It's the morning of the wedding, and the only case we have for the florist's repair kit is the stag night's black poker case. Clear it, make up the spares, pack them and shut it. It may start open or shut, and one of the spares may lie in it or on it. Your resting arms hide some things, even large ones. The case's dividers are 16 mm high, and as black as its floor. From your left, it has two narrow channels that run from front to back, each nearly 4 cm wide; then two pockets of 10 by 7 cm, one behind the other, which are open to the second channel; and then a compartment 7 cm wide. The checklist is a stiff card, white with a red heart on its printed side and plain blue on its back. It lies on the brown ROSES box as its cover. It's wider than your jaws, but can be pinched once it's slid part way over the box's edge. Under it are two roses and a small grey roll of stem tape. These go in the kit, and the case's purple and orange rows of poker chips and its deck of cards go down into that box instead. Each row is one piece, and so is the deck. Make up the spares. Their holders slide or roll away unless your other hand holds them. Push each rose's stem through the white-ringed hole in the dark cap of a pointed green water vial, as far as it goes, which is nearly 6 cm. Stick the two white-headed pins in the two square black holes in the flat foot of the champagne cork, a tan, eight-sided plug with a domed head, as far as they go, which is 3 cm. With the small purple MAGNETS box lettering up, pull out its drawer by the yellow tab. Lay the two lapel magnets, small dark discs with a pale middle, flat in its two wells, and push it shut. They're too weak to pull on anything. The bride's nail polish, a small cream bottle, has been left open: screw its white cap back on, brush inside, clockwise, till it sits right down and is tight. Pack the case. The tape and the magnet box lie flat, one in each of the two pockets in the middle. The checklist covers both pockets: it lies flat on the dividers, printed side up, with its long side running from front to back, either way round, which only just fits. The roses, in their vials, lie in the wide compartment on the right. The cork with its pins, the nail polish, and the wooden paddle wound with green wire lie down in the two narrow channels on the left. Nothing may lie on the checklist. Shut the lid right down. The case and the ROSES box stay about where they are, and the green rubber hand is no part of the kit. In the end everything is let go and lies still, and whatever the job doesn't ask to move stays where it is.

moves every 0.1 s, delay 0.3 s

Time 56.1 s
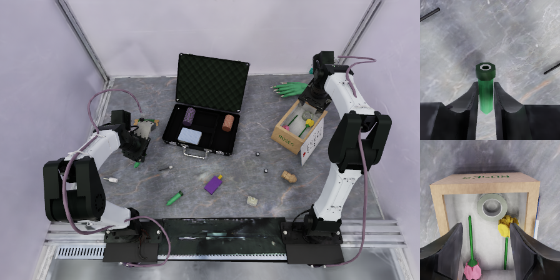C560 R591688396533587535572500431054 L419708351516595528589499455016

hold
hold
hold
hold
hold
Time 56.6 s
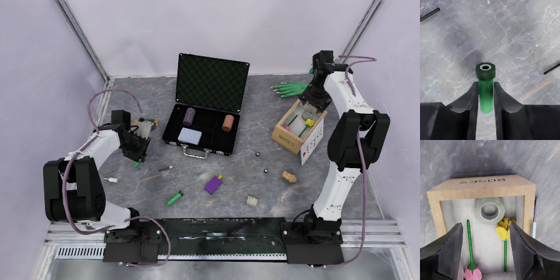C560 R592688396535587534571499430054 L419708351516595528589499455016

R501502499
R502504497
R502513497
R501521498
R499520498
R498518500
R498516502502498500500
R498518501
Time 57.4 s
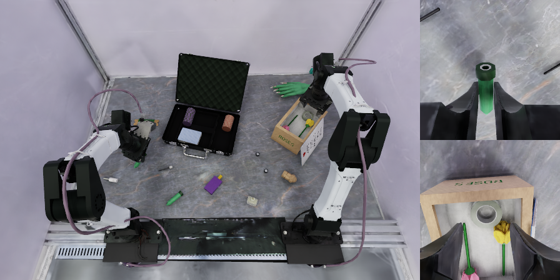C560 R593692395535588532570498429054 L419708351516595528589499455016

R498518500
R498515501
R498513501
R498513500
R498515499
